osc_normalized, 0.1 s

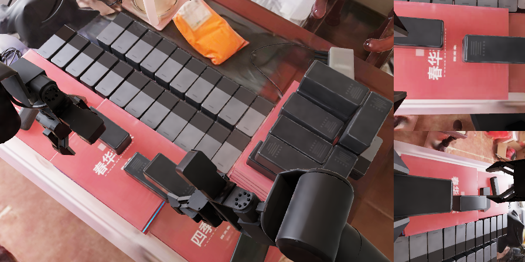R 384 128 247, 26 65 -71, 93 -37 0, 55. L 445 382 195, -6 -16 -99, -94 35 0, 69. Camera 207 55 994, 37 10 -92, 25 -97 0

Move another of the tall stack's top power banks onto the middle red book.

[-0.054, 0.133, -0.086, -0.006, -0.012, 0.007, 0.75, 0.000, 0.000, 0.000, 0.000, 0.000, 0.000, -0.29]
